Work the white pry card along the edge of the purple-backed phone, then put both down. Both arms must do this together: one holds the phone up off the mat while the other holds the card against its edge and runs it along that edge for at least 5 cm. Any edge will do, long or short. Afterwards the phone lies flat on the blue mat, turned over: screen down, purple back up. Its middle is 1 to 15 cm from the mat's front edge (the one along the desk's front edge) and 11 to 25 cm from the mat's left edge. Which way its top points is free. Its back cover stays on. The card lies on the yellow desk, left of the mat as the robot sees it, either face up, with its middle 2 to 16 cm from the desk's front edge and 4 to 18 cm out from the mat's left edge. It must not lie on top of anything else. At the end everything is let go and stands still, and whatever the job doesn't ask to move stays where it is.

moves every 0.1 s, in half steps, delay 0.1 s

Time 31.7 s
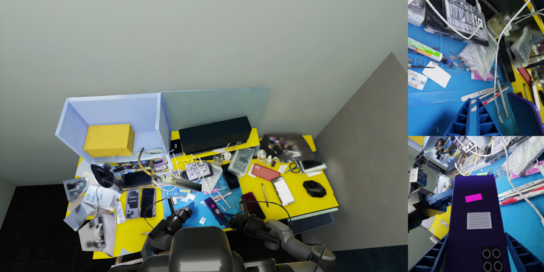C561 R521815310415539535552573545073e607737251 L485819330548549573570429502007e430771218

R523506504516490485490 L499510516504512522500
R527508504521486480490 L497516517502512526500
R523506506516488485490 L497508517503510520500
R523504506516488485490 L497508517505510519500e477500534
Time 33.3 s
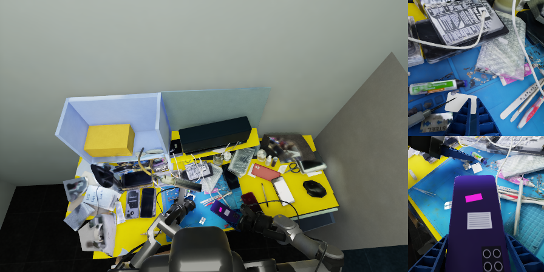C561 R536820311423557530551526582073e610729253 L483828340535565567594475476007e421772240

R513504504507494493490 L501508504502504510500e486494525
R513504504509494492490 L499508504502506512500
R512502502509496492490 L499508504500504510500
R515502504507496493490 L501508504500504510500
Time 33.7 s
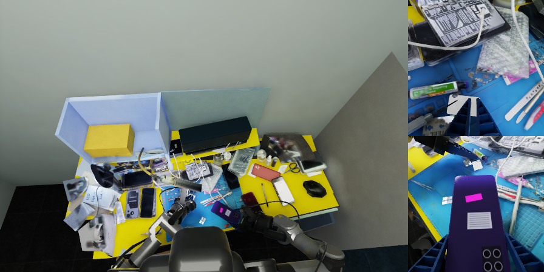C561 R537821311425559530549519585073e611728252 L483830341532567567595482473007e420771244

R512502502507496493490 L503506506501506508500
R513502504507496493490 L503506506501506508500
R509502503505496495490 L500504502501502506500
R511502504507496493490 L500504502501504508500e492496515
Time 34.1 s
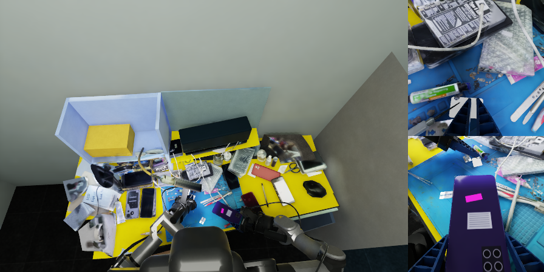C561 R539821311426561530546513588073e611727252 L482831342530569566595488470007e420771247

R513502504511494490490 L502506500502506510500e491494520
R513502504511492490490 L498508502502508514500
R512502502511492490490 L500510500502506514500
R513502504511494490490 L500508502502506514500
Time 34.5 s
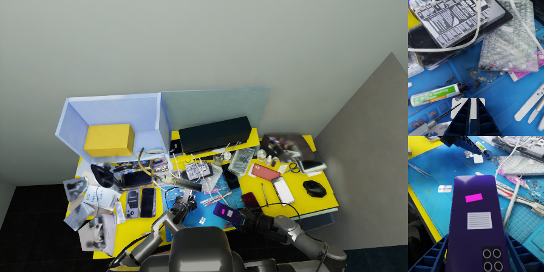C561 R541822311428563530542505590073e611726252 L482833343527570566594495467007e420771249

R509500503505498493490 L504504499501504508500
R507500503
R502500502 Le495496507
R503500504 Le495496507
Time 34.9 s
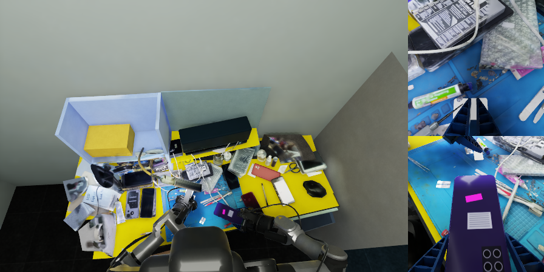C561 R542822311430564531541500591073e612726252 L482833343525570566594500465007e420770250

R503500504
R505498503
R504500501
hold
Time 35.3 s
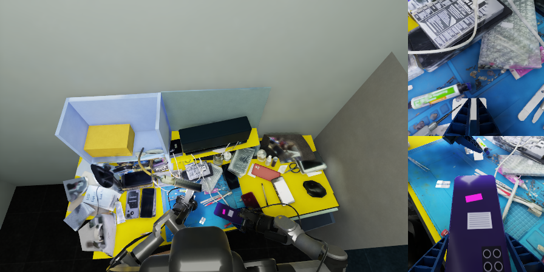C561 R542822311430565531541500591073e612725252 L483833343525570566593500464007e420770251

hold
hold
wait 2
L500506500
L498512500500498500500
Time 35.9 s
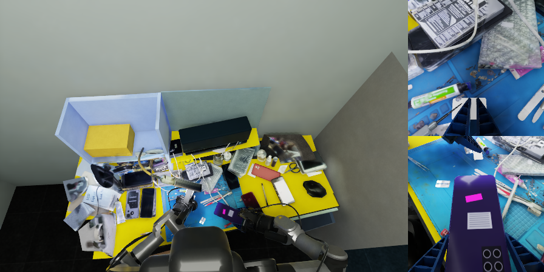C561 R542822311430565531541500591073e612725252 L482834343525571566594500465007e420770251

L500510498
L504508497
L502510498
L502510498
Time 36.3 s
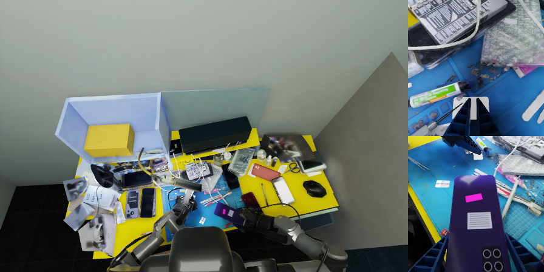C561 R542822311430565531541500591073e612725252 L482835343524570567594501465007e420770251

L504508497e496496511
L504508499e494496511
L502506502
L500506498
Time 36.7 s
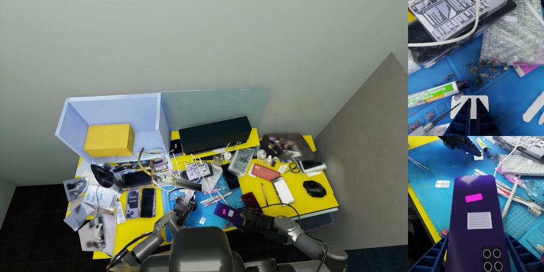C561 R542822311430565531541500591073e612725252 L482837343525570567594500465007e420770252

L499506496
L499506496
L499506496
L499506496
L499506496
L499504496
L499504496
L499504496
L499504496
L499504496
L499504496
L499504496
L499504496
L507504495
L515504491
L520504486
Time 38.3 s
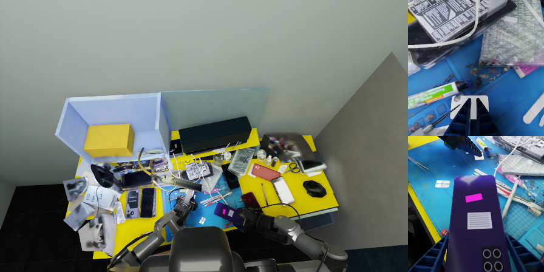C561 R542822311430565531541500591073e612725252 L483837343524570567594501465007e421770252

L521504482
L518504477
L515504471e497500492
L509504466e490500491
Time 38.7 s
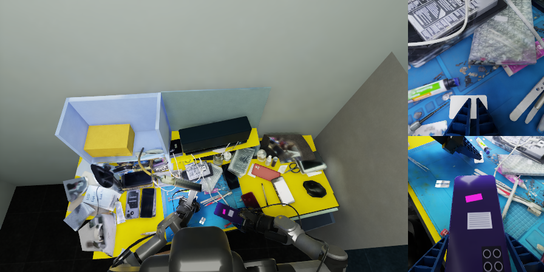C561 R542822311430565531541500591073e612725252 L486837340524570567594500466007e423771250

L502504465
L502504465
L502504465
L503504469
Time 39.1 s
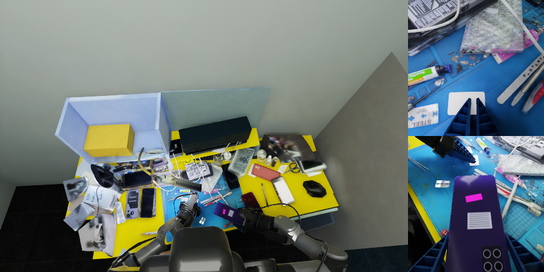C561 R542822311430565531541500591073e612725252 L487837334524570567594500465007e421771248

L502504473
L499494482
L496484488e485494505
L497484494500500500540e483494509
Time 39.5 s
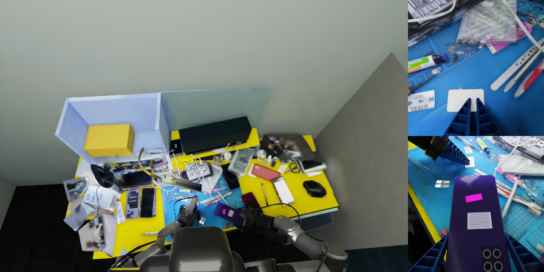C561 R542822311430565531541500591073e612725252 L487836330524571566594500466007e420771245

L498488498500500500540
L495492497500500500540
L495492497502500498525
L495492495500500498513
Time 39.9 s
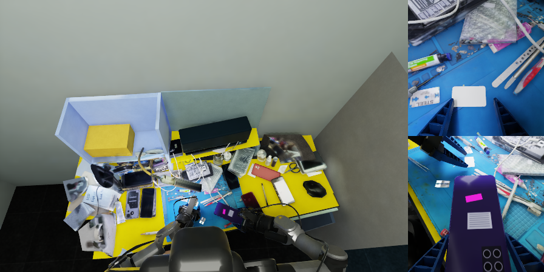C561 R542822311430565531541500591073e612725252 L486834329524571566594500466055e418771245

L497496496
hold
hold
hold
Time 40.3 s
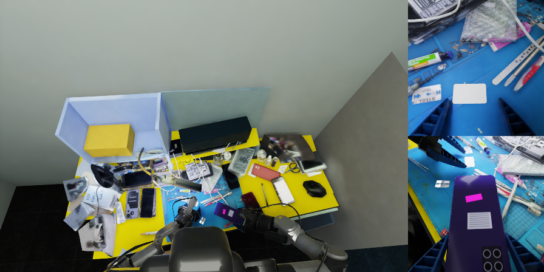C561 R542822311430565531541500591073e612725252 L486834329524571566594500466063e417770245

hold
L500502510
L499506516
L497506519
L500504514
L501504508
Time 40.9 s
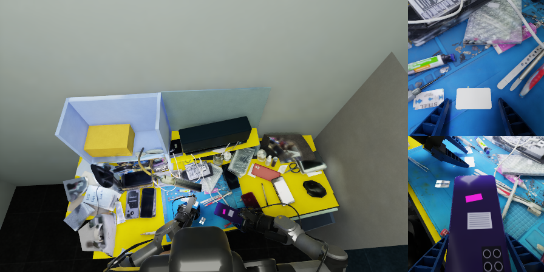C561 R542822311430565531541500591073e612725252 L485835331524571566594500466063e417770247

L503508504
L502508502
L502506502
L502506502
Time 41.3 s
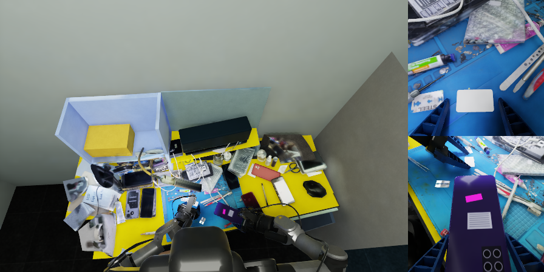C561 R542822311430565531541500591073e612725252 L485837332524571566594500466063e418770247

L502506500
L502504500
L502504500500498500468
L502504498500498500468
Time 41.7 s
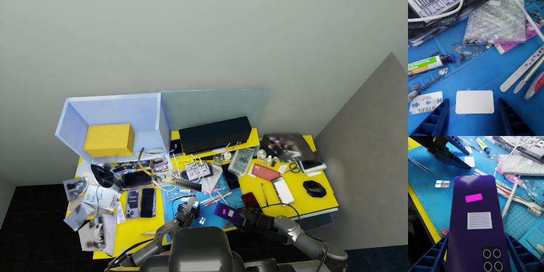C561 R542822311430565531541500591073e612725252 L485837332524571567594500466058e418770247

L499504496500500500480
L499504496500500500486
L498504498498500500486
L498504498498500500486e497498507
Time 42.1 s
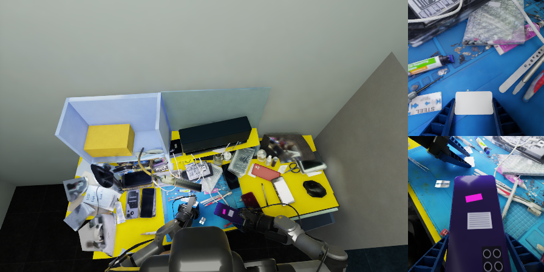C561 R542822311430565531541500591073e612725252 L485837332524570567594500466047e418771247

L498502498
L497504496
L497504496
L498502498
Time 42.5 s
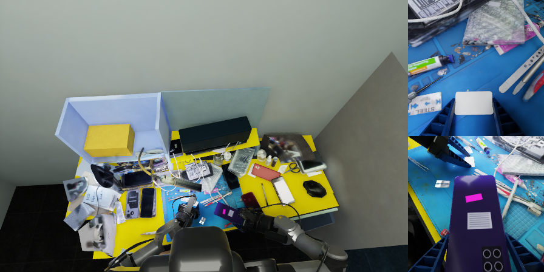C561 R542822311430565531541500591073e612725252 L485837332524570567594500466047e418770247

L500502498
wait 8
R496500501 L497492492
R494500501 L496480488
R490498500 L500474490
R484498499 L502472489501502496490
R479498497 L499478482501502494490
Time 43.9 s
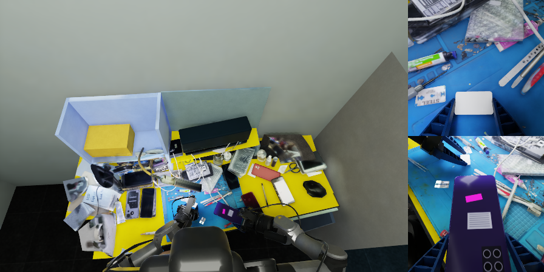C561 R541822312431565531541500591073e612725252 L484835329524571566594500466047e416770246

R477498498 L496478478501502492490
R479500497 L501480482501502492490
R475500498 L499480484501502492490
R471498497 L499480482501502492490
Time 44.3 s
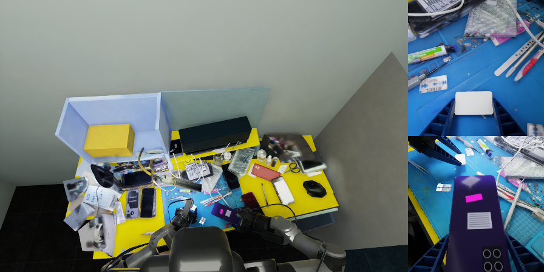C561 R538822311431565531541500591073e611726253 L483832325527571565594496465047e411769242

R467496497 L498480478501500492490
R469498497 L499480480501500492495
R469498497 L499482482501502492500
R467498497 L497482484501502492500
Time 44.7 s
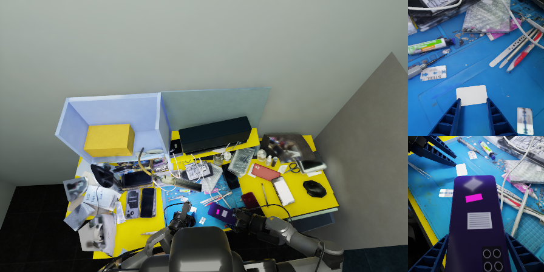C561 R533822311431565532542500591073e611727255 L482830320531570564593491465032e408767238

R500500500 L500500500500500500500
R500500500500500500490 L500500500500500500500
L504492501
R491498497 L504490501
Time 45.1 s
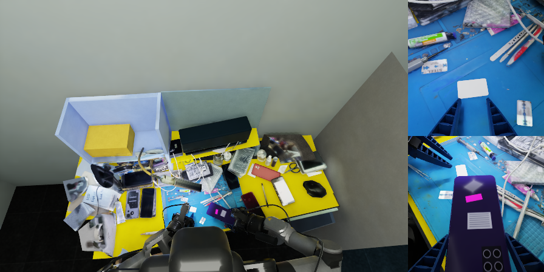C561 R531823311431565532542500591073e610727256 L481830318531571563593490465032e406766237

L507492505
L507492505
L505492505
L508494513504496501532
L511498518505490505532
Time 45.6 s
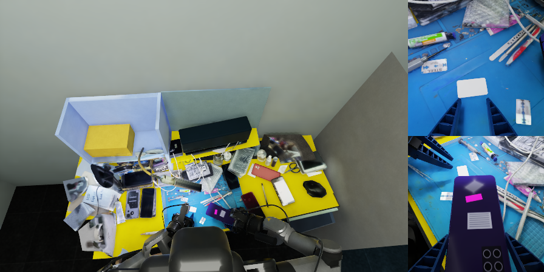C561 R531822311431565532542500591073e610727256 L481830318531571563593490465038e407767237

L514508522503488508520
L512512524503488508500
L509506519503492506500
L506508513503492506500
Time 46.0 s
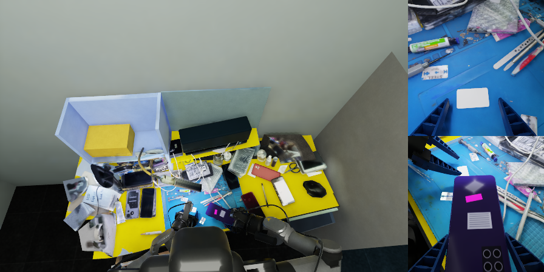C561 R530822311431565532542500591073e610727256 L483832321523571567596496472063e415770237

L504512512503492506500
L507508505503494504500
L504508501
L502510500
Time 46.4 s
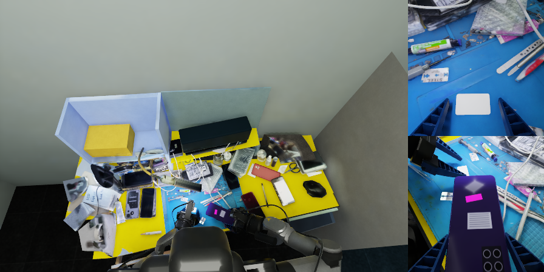C561 R531822311431565532542500591073e610727256 L483834323517570569597500477063e420772237

L500510502
L502504502
L502504502
L504506501e494498513
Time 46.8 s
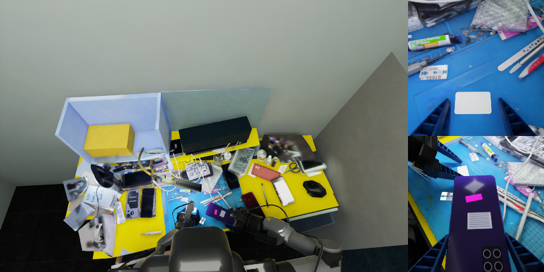C561 R531822311431565532542500591073e610727256 L483836323517570569597500477063e420772237

L502506502e494498515
L501502504
L501500504502500500469
L501498504502500500469
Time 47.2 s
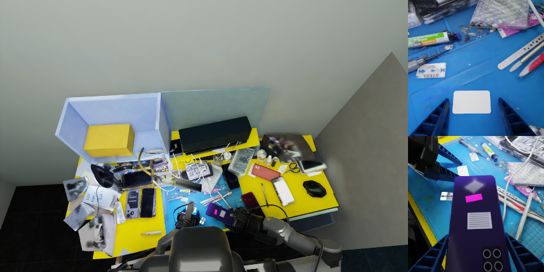C561 R531822311431565532542500591073e610727256 L483837323517570569597499477057e419772238

L500498502500500500480
L502498502500500500486
L502498502500500500486
L500498502500500500486
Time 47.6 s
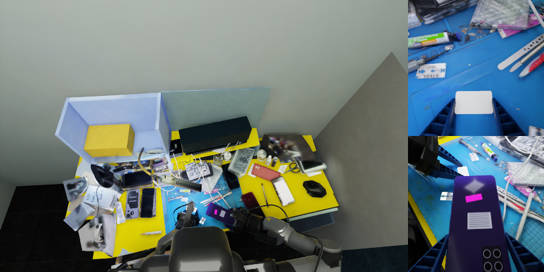C561 R531822311431565532542500591073e610727256 L483837323517570569597499477046e419772238

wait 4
L500494502
L500490502
L500490500
L498492500
hold
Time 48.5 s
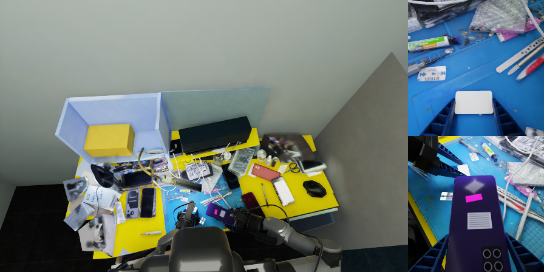C561 R531822311431565532542500591073e610727257 L484835323517570569597499477046e419772238

hold
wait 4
R488500498 L498496490499504496490
R477500498 L495492481499506492490
R467498497 L492494475499504492490
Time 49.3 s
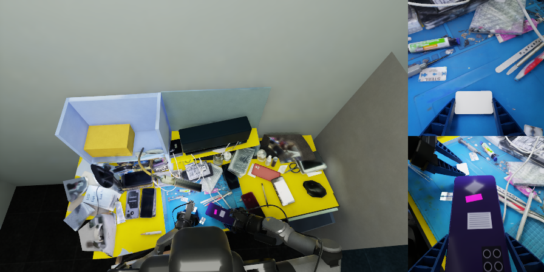C561 R529823311431565532542500591073e610727258 L483834322520570569597497475046e417771237

R467498497 L494494475499504492490
R465498498 L496492474499504492490
R465498498 L494492475497504492490
R465498496 L496494474497504492490
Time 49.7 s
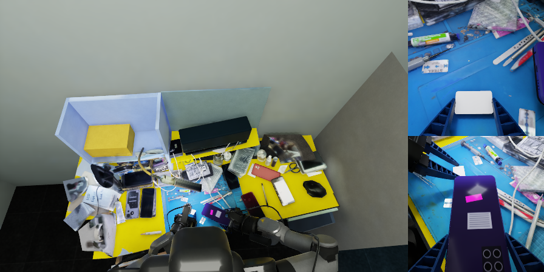C561 R524823310431565532542500591073e609728261 L482832318525569568596492473046e411769235

R465498496 L494492475499504494490
R465498496 L493492473499502494490
R465498498 L495494472497502492490
R477498498 L497498482
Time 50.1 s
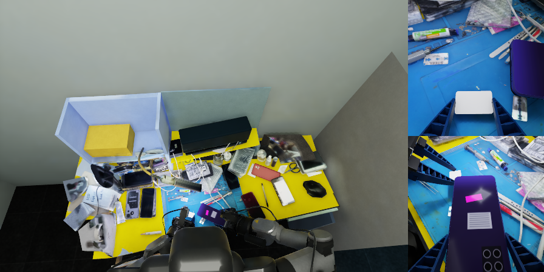C561 R518822310431565532542500591073e607729265 L480830314530568567595488471046e407767232

R477498498 L497496482499502496490
R473500498500498502490 L496492478499502494490
R465498496 L494492475499504494490
R465500498 L494492475499504494490
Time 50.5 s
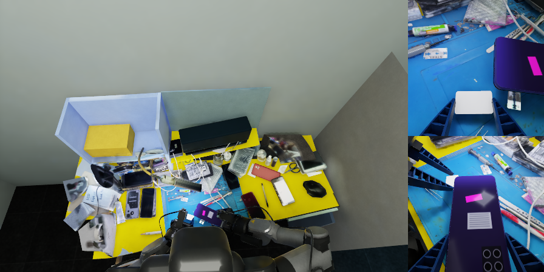C561 R513822309431565531541500591073e605730268 L480829310533568566594484469046e403764229

R465498496 L494492475497502492490
R465498496 L494492475497502492490
R477498498 L495496485
R477498498 L497496482499502496490
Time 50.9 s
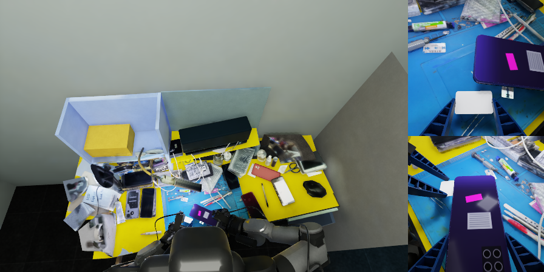C561 R508822309431565531541500591073e603731272 L478827306537567564592480467047e399761227

R473500496 L497492480499502494490
R469498495 L494494477497502494490
R471498497 L495494481497502494490
R475498498 L495494483
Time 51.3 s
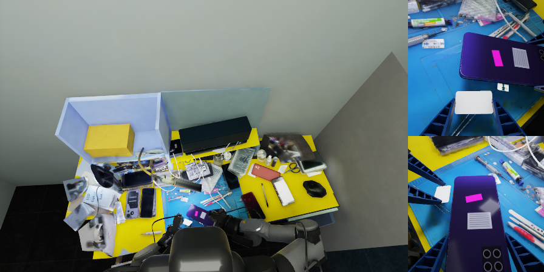C561 R503822309431565531541500591073e600733275 L478825303541566563591477466047e396759225

R475498496 L495494485499502496490
R479500495 L497496484
R479498497 L496496487499502496490
R483498497 L498496486
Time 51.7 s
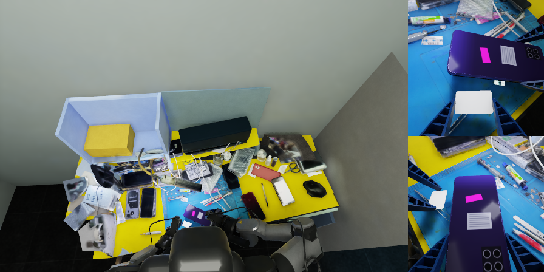C561 R499822308431565531541500591073e598734277 L477824300543565562590475464047e394757223

R484498499 L498498490499502496490
R485500496 L501498492
R486500498 L499500494497500496490
R488500498 L501500494
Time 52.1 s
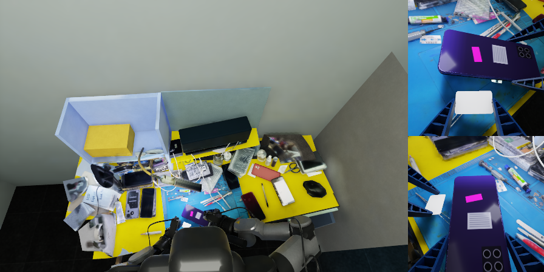C561 R497822308430565531541500591073e597735279 L477823298546564561589472463047e392755222

R488500498 L499498496499502496490
R488500498 L501498496
R488500498 L499500496
R488500498 L501500496499502496490
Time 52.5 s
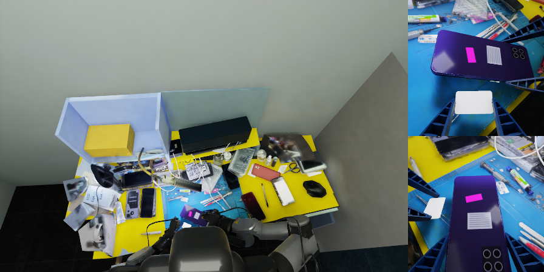C561 R495822308430565531541500591073e596736279 L477823298547564561588471462047e391754222

R488500498 L501500494
R488500498 L497502494
R488500498 L499500496497500496490
R488500498 L499498496
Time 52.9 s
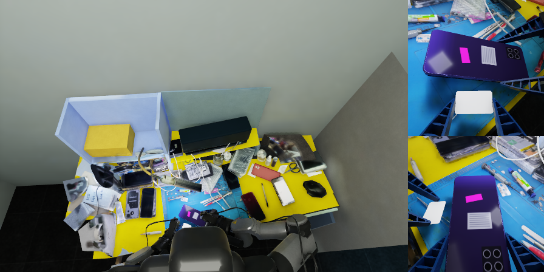C561 R493822308430565531541500591073e594736280 L477823297549563560587469462047e391753222

R489500498
R494500499
hold
hold
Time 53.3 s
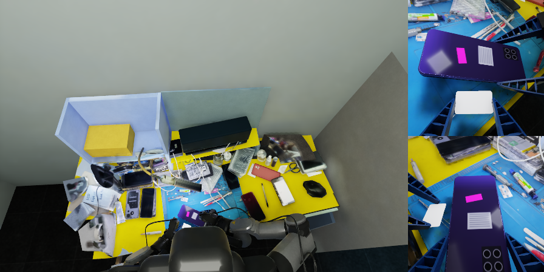C561 R492822308430565531541500591073e594737281 L477822297550563560587468462047e390753223

hold
L503498508500502498490
L507498517
L507498519
L506500513
L503502508
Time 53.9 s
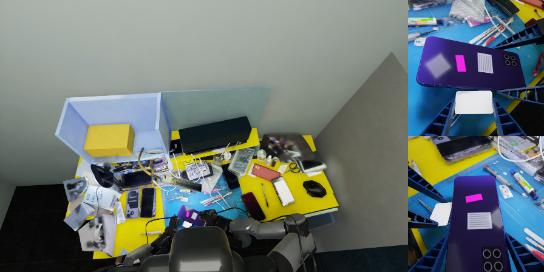C561 R492822308430565531541500591073e593737281 L478822300551562559586467461047e390753226

L501502506
L495500507
L489500508
L480500512
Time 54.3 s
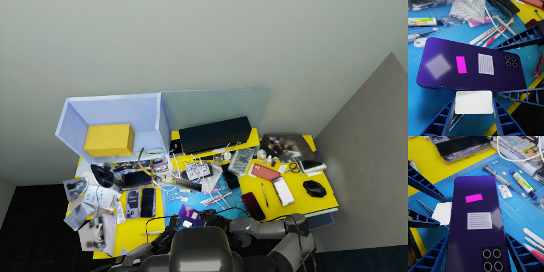C561 R492822308431565531541500591073e593737281 L477822301551562559586466461047e389753227

L474500514
L470500515
L470500517
L470500517
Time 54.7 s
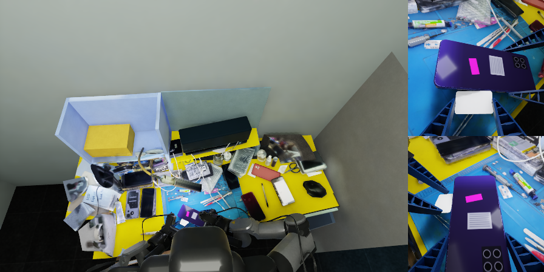C561 R492822308430565531541500591073e593737281 L473822303551562559586466461047e386750228

L470500517
L472500515
L476500514
L482500511
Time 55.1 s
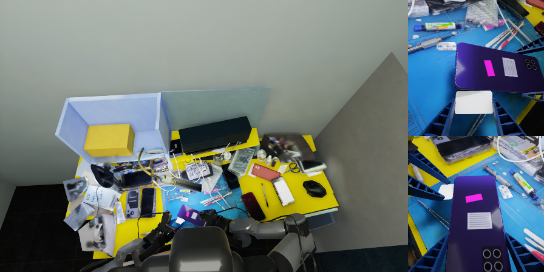C561 R492822308430565531541500591073e593737281 L467822305551562559586466461047e384747230

L489500510
L491498508
L489498508
L489498510
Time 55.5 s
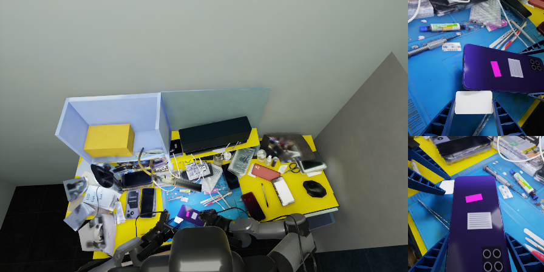C561 R492822308430565531541500591073e593737281 L465822306551563559586466461047e382746230

L489500510
L489500510
L489498510
L493498507
